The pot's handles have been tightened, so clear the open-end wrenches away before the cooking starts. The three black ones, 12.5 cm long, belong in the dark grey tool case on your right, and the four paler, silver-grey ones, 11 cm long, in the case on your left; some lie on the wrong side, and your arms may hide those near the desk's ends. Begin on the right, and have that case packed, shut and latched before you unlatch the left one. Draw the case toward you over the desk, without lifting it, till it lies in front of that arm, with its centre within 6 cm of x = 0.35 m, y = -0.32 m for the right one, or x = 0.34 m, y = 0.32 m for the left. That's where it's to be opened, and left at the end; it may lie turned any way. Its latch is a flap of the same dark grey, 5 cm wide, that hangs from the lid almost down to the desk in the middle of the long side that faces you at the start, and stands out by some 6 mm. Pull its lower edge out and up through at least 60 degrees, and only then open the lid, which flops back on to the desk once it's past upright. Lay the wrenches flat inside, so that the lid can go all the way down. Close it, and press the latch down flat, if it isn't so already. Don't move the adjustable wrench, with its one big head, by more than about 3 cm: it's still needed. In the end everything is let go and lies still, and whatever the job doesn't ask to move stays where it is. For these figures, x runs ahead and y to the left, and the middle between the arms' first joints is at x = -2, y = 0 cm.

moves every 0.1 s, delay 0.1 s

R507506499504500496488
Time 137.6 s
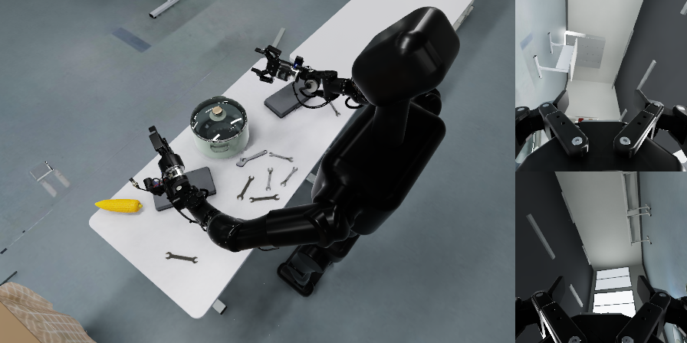C560 R495712510408486537521404516088e596699447 L408709416456488589493402483088e479693317

R514513497508501491488
R522519498510501488492
R525522497511501487500
R526523498512501486500
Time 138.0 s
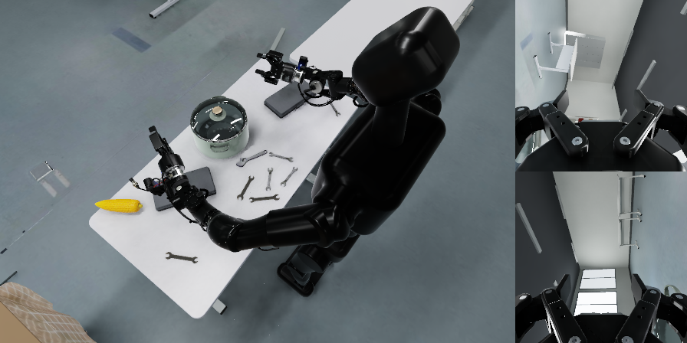C560 R500717508407493536509400504076e604698449 L408709416456488589493402483088e479693317

R525523497512501486500
R525522498512501486500
R525522497512501486500
R525521497512501486500
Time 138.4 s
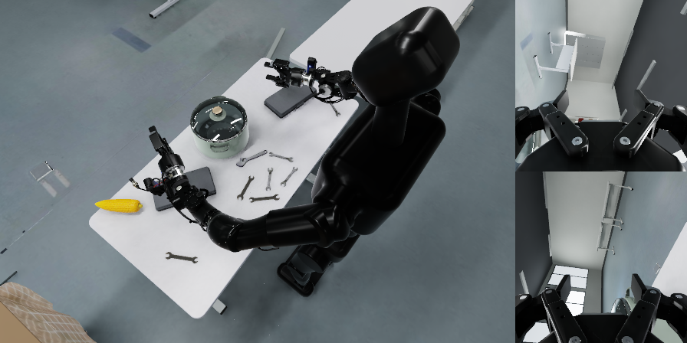C560 R509725506408506538488402486076e614696451 L408709416456488589493402483088e479693317

R525521497512501486500
R525521497512501486500
R525521497511501486500e520496499
R525521496511501486500e518496498
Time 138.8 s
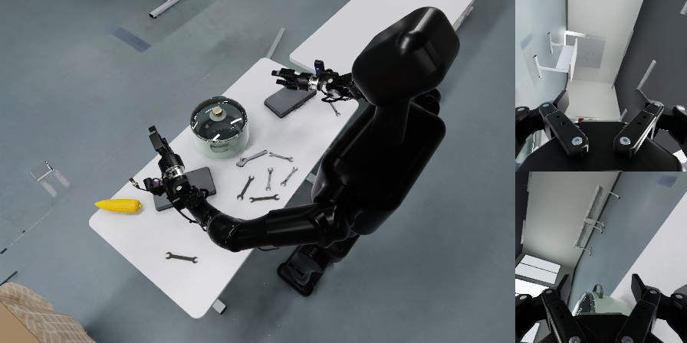C560 R518734504410518541468410470076e623693452 L408709416456488589493402483088e479693317

R525522496511502487500
R525522496512501486500
R524521496512501486500
R524521497512501486500
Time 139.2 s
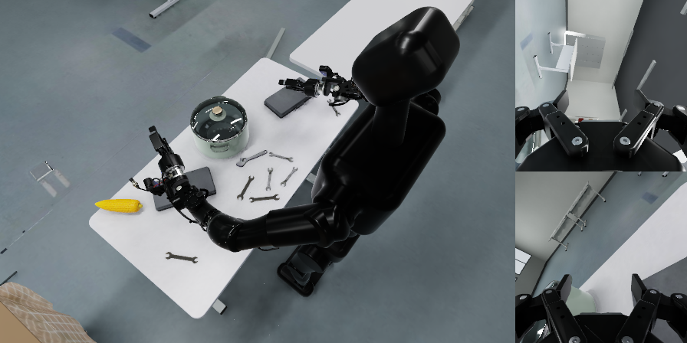C560 R528742502416528547451425456076e628691451 L408709416456488589493402483088e479693317

R524521496511501487500
R524520496511501487500
R524521495512501486500
R523520496512501486500
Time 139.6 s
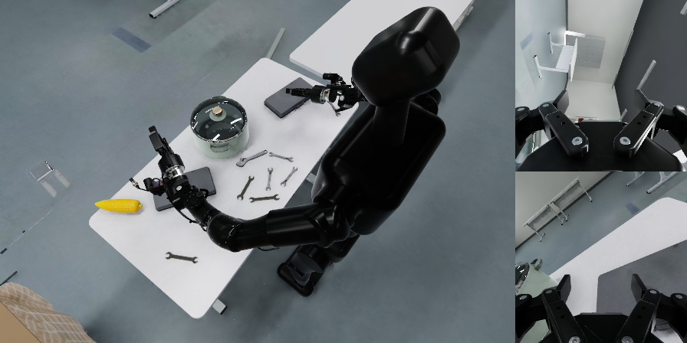C560 R537751501423535554437445445076e631689451 L408709416456488589493402483088e479693317

R523520495511501487500
R522519496511501487500
R522520496511501487500e505509494
R512511497506500493500e507510493
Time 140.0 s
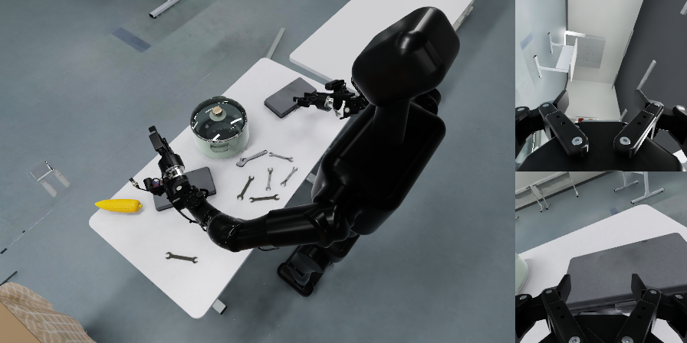C560 R547759499432540561427470439076e632689451 L408709416456488589493402483088e479693317

R513514494504501494500
R514514496506501492500
R512514495505500493500
R508508497504500495500e505509493
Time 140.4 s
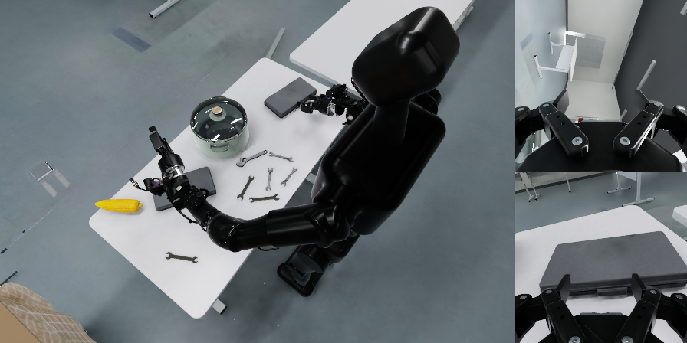C560 R552764498437541566424483437076e634692449 L408709416456488589493402483088e479693317

R508508498504501495500e507511491
R509510496502501496500
R507510496502500496500
R506506499503500496500
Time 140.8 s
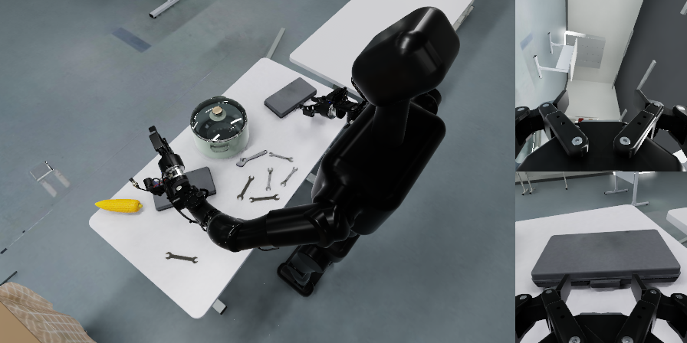C560 R555766497440542568423492437076e635695447 L408709416456488589493402483088e479693317

R506506498502500497500e506508492
R506506498502501497500e507510490
R508509497501501497500
R503505498
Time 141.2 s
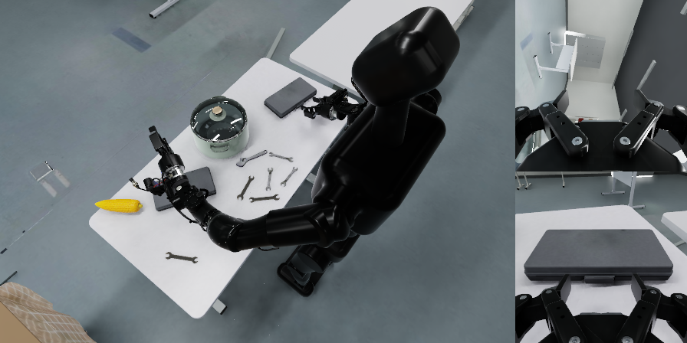C560 R557768497442542570422498437076e636697445 L408709416456488589493402483088e479693317

hold
hold
hold
R496509503
R493516506
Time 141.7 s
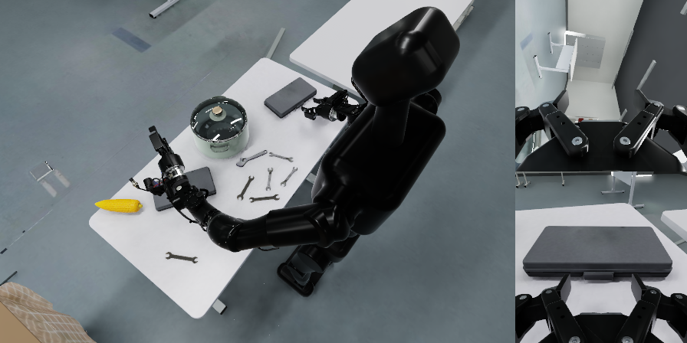C560 R557769497442542570422499437076e636698444 L408709416456488589493402483088e479693317

R493511504
R493508503
R493509504e496514490
R493509503e496515489
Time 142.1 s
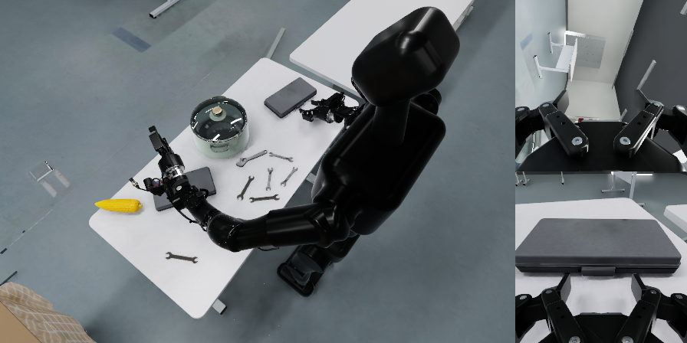C560 R555774499442542570423499437076e633702443 L408709416456488589493402483088e479693317

R499513499
R498509500
R497506502
R496505502
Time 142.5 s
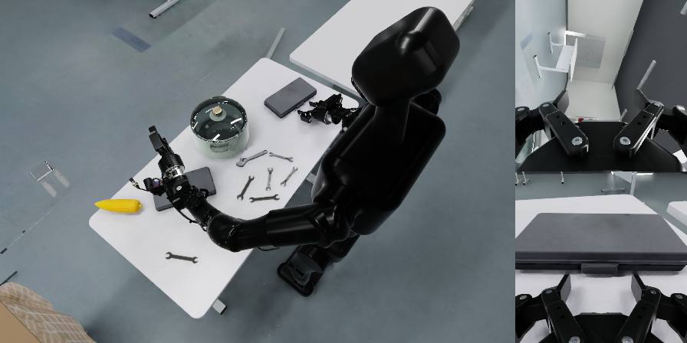C560 R554778500442542570422499437076e631706440 L408709416456488589493402483088e479693317

R497503501
R498502501e500507494
R499504500e500508492
R502506497
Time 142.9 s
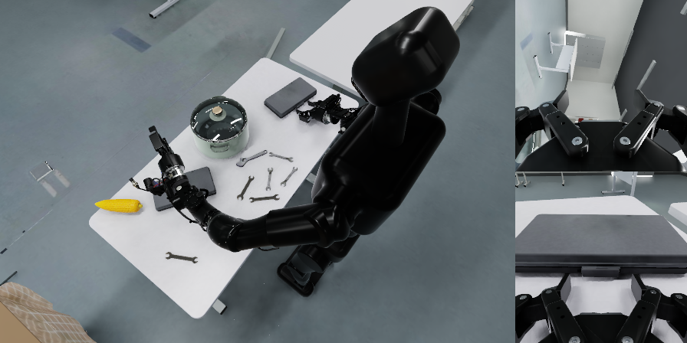C560 R553778501442541570422499437076e630708439 L408709416456488589493402483088e479693317

R501504497
R501504498
R501504498
R501504498
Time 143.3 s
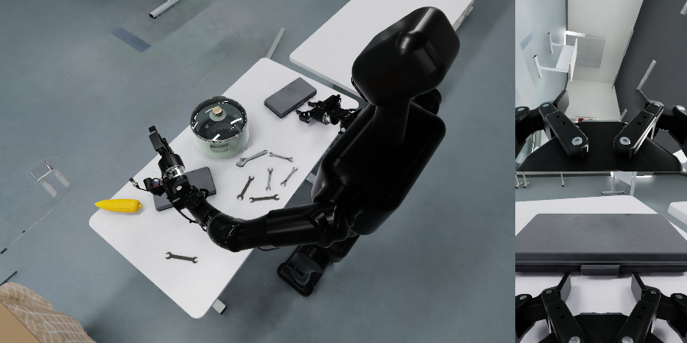C560 R553779501442541570422498437076e630709438 L408709416456488589493402483088e479693317

R501504498
R501504498
R501504498
R501504498
R501504498
R501504498
R501504498
R501504498
R498500499
R494497501
R493498503
R494498506
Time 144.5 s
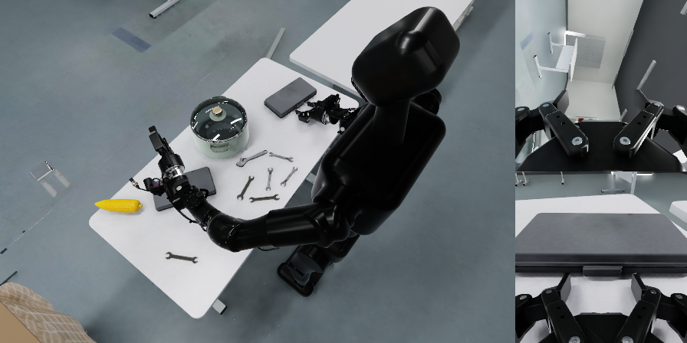C560 R551779501442542570422498437076e629709438 L408709416456488589493402483088e479693317

R494499506
R493498506
R495499504500500501460
R498499502500500501460
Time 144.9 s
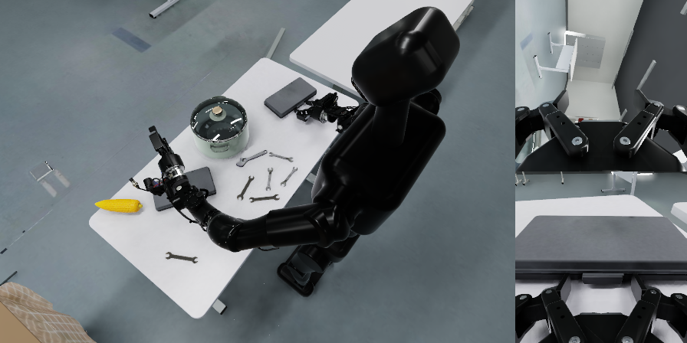C560 R550778503442542570422498437070e627709439 L408709416456488589493402483088e479693317

R499499500500500500460
R500500500500500499460
R500500500500500500460
R500500500500500500460
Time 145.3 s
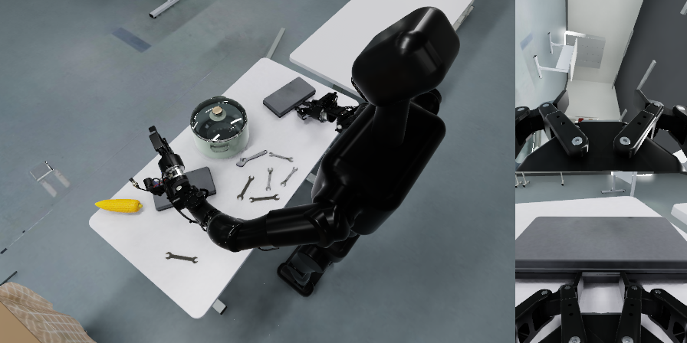C560 R549778503442542570422498437048e627709439 L408709416456488589493402483088e479693317

hold
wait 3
R506499488500497500490
R512498476500495500490
R518500470500494500490
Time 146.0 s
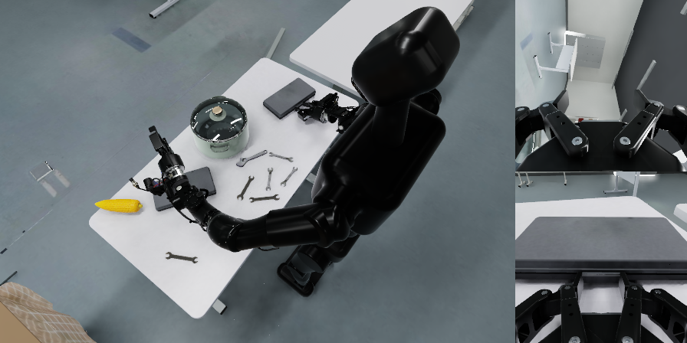C560 R550778500440542568424498435048e629708439 L408709416456488589493402483088e479693317

R520500470500493500490
R518500474500494500490
R517500473500494499490
R518500470500494499490e524496487
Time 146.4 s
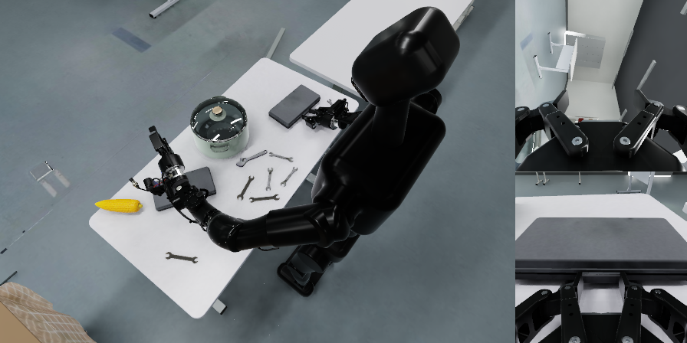C560 R556777488434542563431498428048e638705437 L408709416456488589493402483088e479693317

R517501474499494500490e522498485
R519503472499495500490
R519501469500494500490
R517502472499494500490
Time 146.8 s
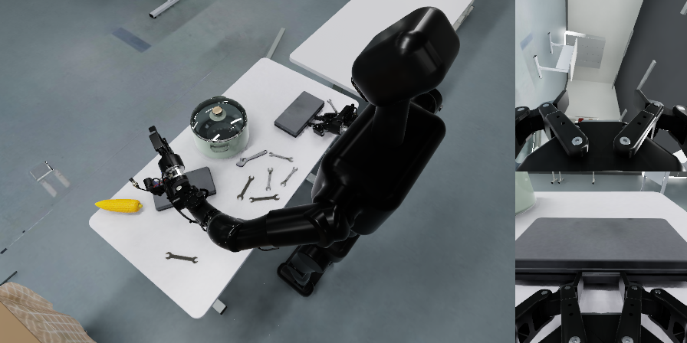C560 R562777476429541556437498422048e646703432 L408709416456488589493402483088e479693317

R517501473500494500490
R517500469500493500490e519495484
R516502472499494499490e518497482
R517503474499496499490
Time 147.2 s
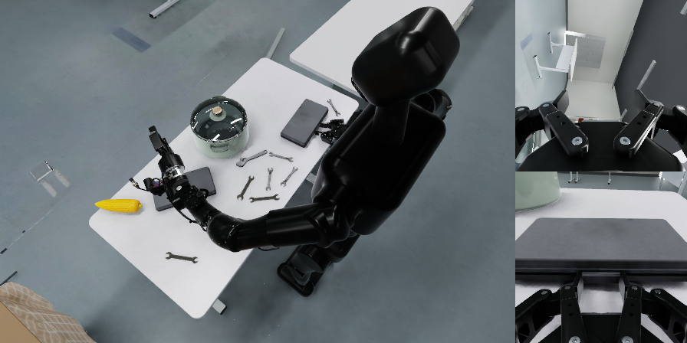C560 R568777465423541549445499416048e652701429 L408709416456488589493402483088e479693317

R515501474499495500490
R510500484499497500490
R504500494498499496490
R501499498496500492490e507489501
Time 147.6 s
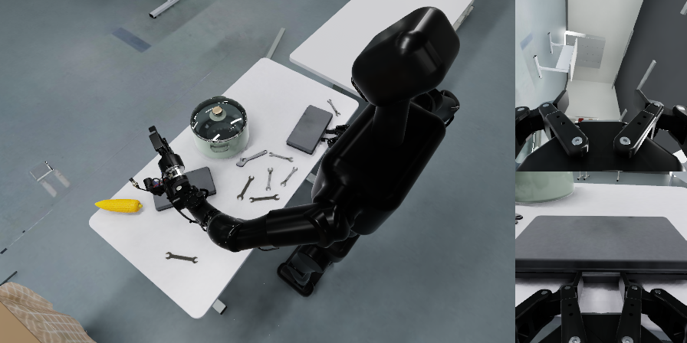C560 R573778457422544545449498414048e656698426 L408709416456488589493402483088e479693317

R501498499495500491490e507486503
R502498499494500491490
R501497500495500491490
R501497501495500491490
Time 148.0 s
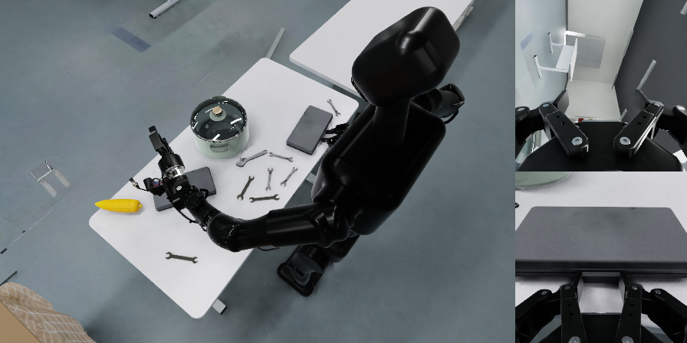C560 R573778456429557541449498414048e658693428 L408709416456488589493402483088e479693317

R500497501495500491490
R500497501495499491490
R499497501495499491490
R499497501496500491490
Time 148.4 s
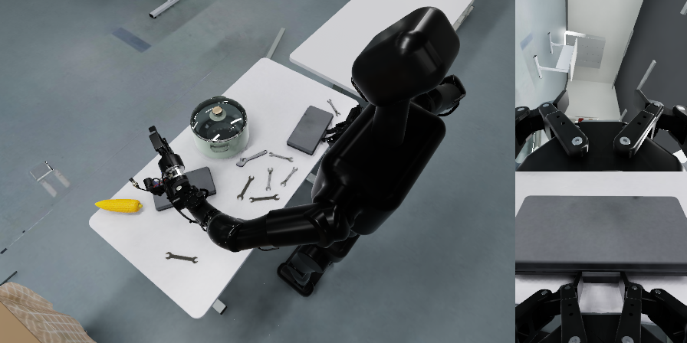C560 R574778456438570535449498414048e658689433 L408709416456488589493402483088e479693317

R499496501496500491490
R499496502495500491490
R498496503495499491490
R497496503496499492490
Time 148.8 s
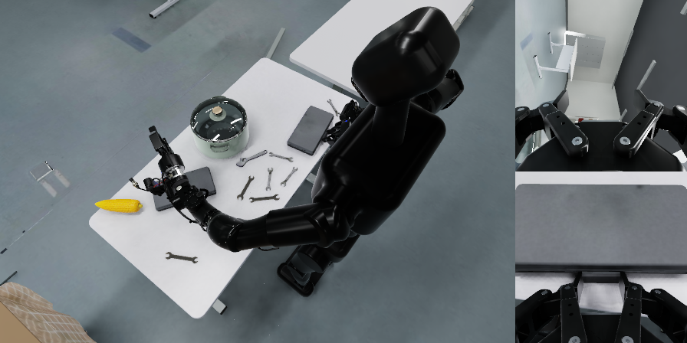C560 R575777456449581529449498414048e656686436 L408709416456488589493402483088e479693317

R497496502496500492490
R497496502496500492490
R497496503496500492490
R496496503496500491490
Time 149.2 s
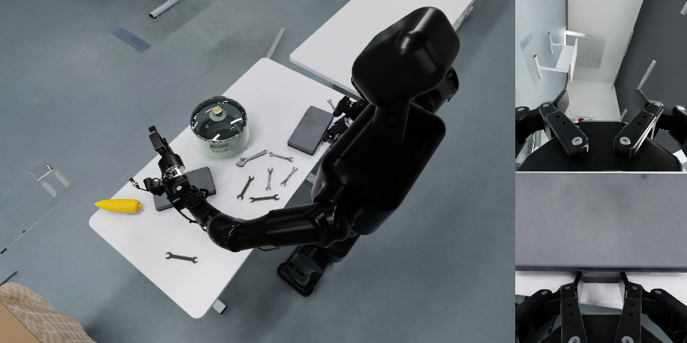C560 R575777455461590522449499414048e652686440 L408709416456488589493402483088e479693317

R495496503496500492490
R495497503496500492490
R496497503495500492490
R495496503496500492490
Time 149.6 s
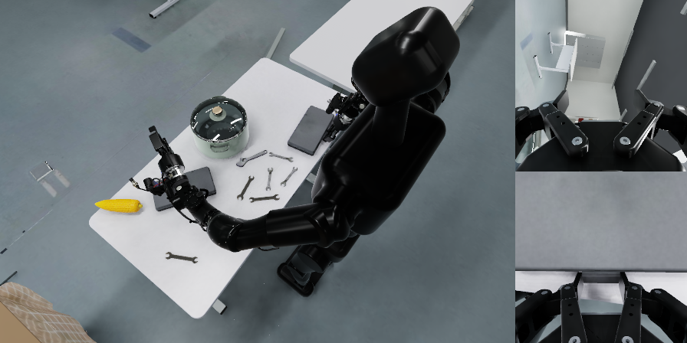C560 R576777455475596514448499414048e647688443 L408709416456488589493402483088e479693317

R495496503496500492490
R495497503496500492490
R495497503496500492490e476494516
R494497503496500492490e474489518
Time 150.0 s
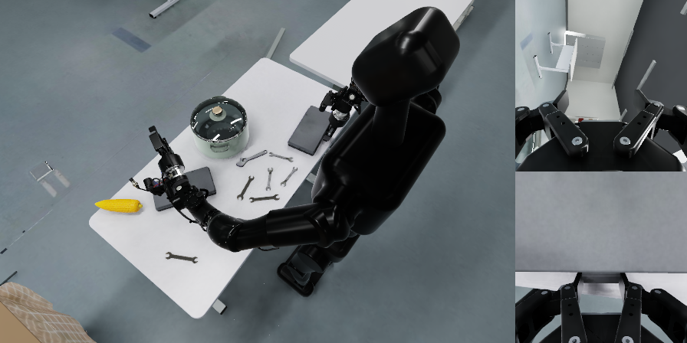C560 R576776455488599506448499414048e640690447 L408709416456488589493402483088e479693317

R494495506496500492490
R494496505496500492490
R494495505496500492490
R494495505496500492490
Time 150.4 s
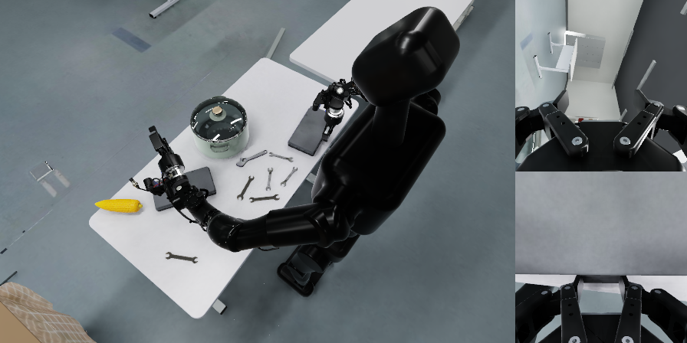C560 R576776455503600498448499415048e629684454 L408709416456488589493402483088e479693317

R493496505496499492490
R492496505496499492490
R493493503497500494490
R493491502498500495490
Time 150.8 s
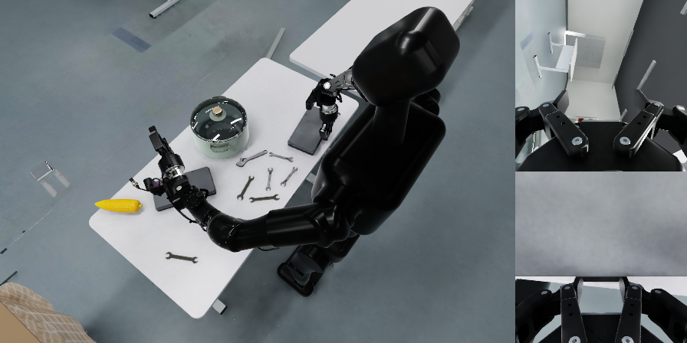C560 R576775455516598490448500415048e618679458 L408709416456488589493402483088e479693317

R492483503500500499490
R490476505502499504490
R493482505502500504490
R497493503e501491501
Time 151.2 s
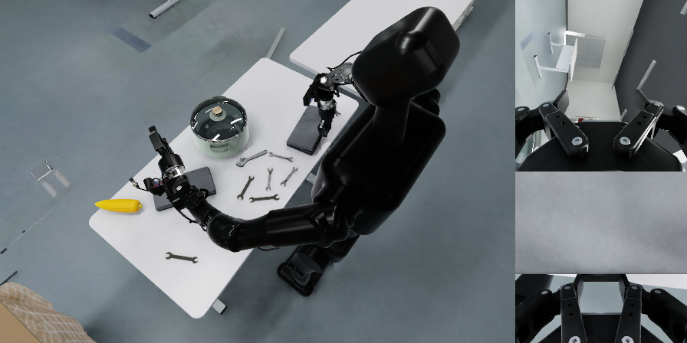C560 R574769456517598490449500414048e614673459 L408709416456488589493402483088e479693317

hold
R498499501
hold
R495489502502500503509
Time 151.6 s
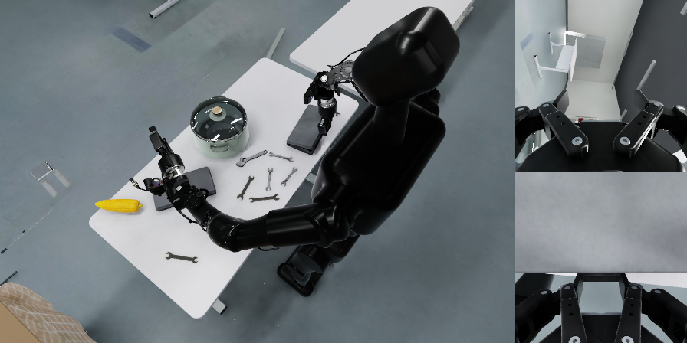C560 R574768456517598490448500414048e615670459 L408709416456488589493402483088e479693317

R491478504503500506500
R486470508504500507500
R482467511504500507500e501472500
R479470513504500506500
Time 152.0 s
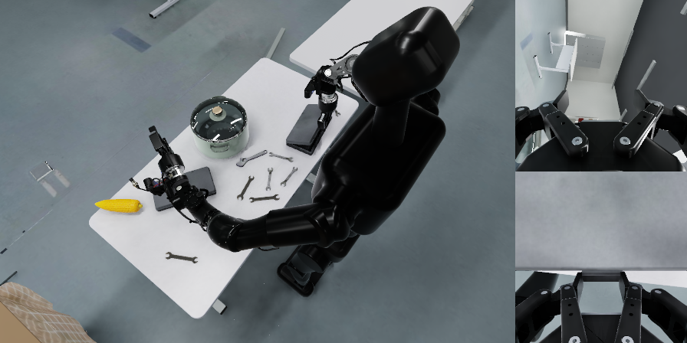C560 R571759458510599494448500414048e617665459 L408709416456488589493402483088e479693317

R477473514503500506500
R478479513503500505500
R477482512503500505500e489483498
R476485513503500505500e486483498
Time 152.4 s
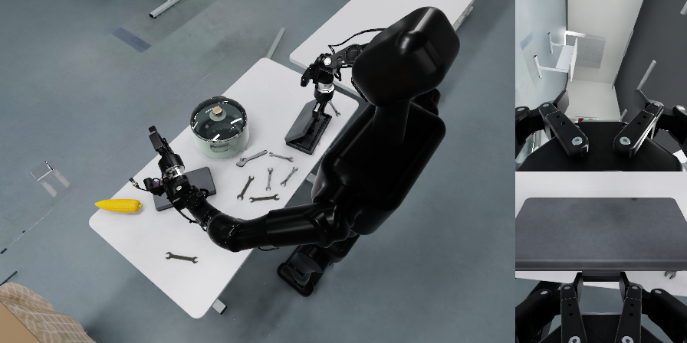C560 R563750463503600498448500415048e615658459 L408709416456488589493402483088e479693317

R471483515504500506500
R472488514503500505500
R473492513502499505500
R473496513502499505500e481493497
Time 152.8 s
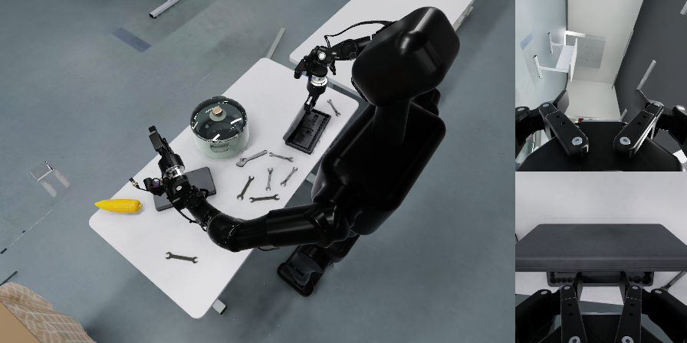C560 R553745469496600502448500414048e610654458 L408709416456488589493402483088e479693317

R474499513502500505500e479491496
R472499514503500505500
R472502513503500504509
R484503507
